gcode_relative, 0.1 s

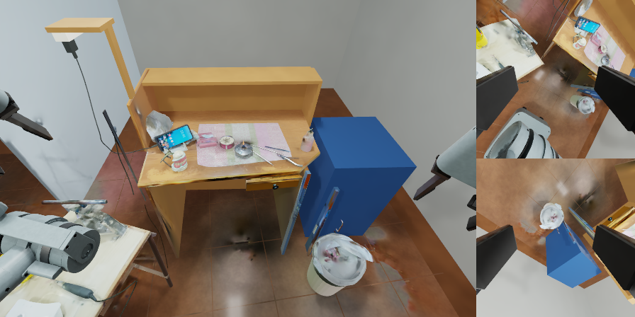R 554 -409 382, 20 -1 -98, 64 76 13, 88. L 597 384 493, 51 -2 -86, 58 -74 35, 88. Base. Camera 301 1 757, 72 0 -69, 0 -100 0

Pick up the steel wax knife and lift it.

T2 G91 G1 X0.0 Y0.0 Z0.0 A0.1 B-0.1 C0.0 S87.7
M100 (base) 1.8 0.0 0.1
